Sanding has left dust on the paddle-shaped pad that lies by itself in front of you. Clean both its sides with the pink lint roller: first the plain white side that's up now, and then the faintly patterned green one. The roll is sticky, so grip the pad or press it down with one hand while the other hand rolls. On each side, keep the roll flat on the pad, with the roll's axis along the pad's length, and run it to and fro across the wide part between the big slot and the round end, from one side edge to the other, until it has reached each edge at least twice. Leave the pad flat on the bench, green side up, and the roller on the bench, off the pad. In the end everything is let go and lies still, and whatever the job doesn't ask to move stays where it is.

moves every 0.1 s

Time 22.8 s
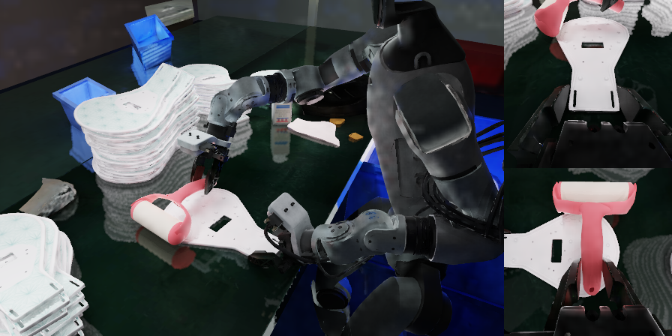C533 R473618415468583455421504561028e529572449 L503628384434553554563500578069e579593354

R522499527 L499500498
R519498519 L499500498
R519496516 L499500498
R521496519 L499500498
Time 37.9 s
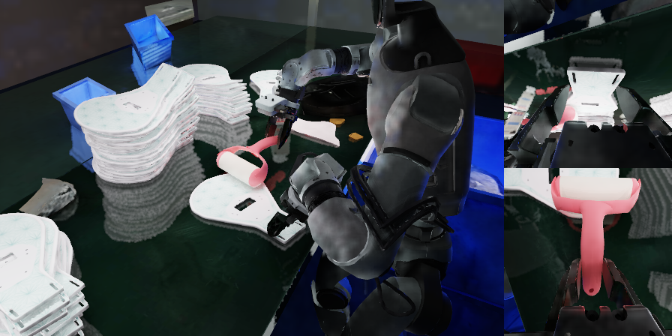C533 R513617457470589465428503570028e569569477 L514626397468589532431501428069e531582338

R499500498 L494500498
R499500498 L494500497
R499500498 L494499497
R499500498 L494499498
R499500498 L494499497
L494499497
L494499498
L494499498
L494499497
L494499497
L494499498
L494499498
L494499497
L494499498
L494499498
L494499498
L494499498
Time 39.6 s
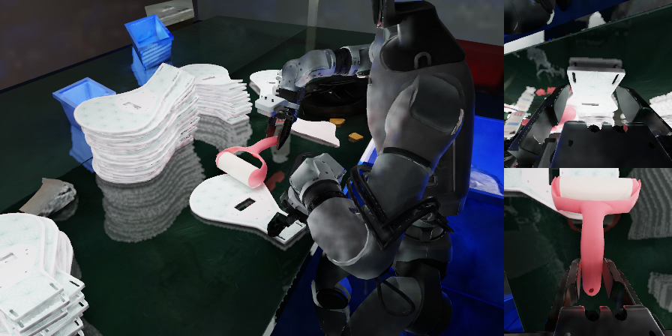C533 R512617457470589465428503570028e569569477 L514626397468589532431501428069e531583338

L494499498
L495499498
L495499498
L496499499
R506501507500499500500 L496501499
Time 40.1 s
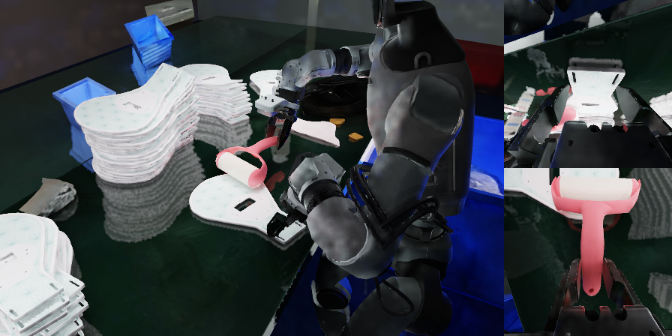C533 R513617457470589465428503569028e569569477 L514626397469590531431501428069e530582338

R513501513501498499500 L496502499
R514501514 L496502499
R509500512502498499500 L496501499
R498500501 L497500499
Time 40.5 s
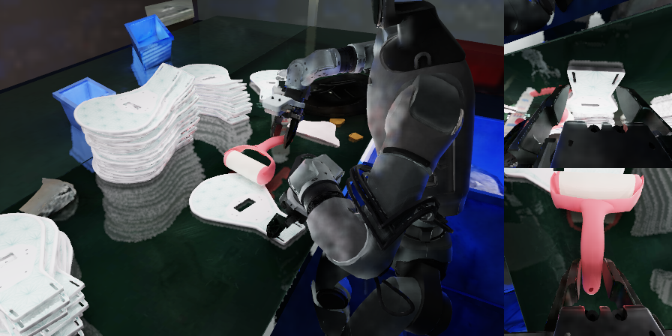C533 R517618460472589465426503567028e572567478 L514627397469590531431501428069e531583338

R490500493502499499500 L497500499
R482502482 L497500499
R479504476 L497500499
R486505481 L497500499
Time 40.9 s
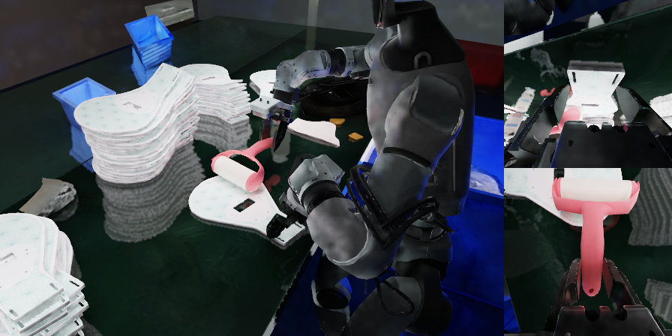C533 R509617452472589465425502566028e563570476 L514627397469590531431501428069e531583338

R487506482502501497500 L497500499
R482506480502501497500 L497499499
R477505475 L497499499
R477506477502502497500 L498499499
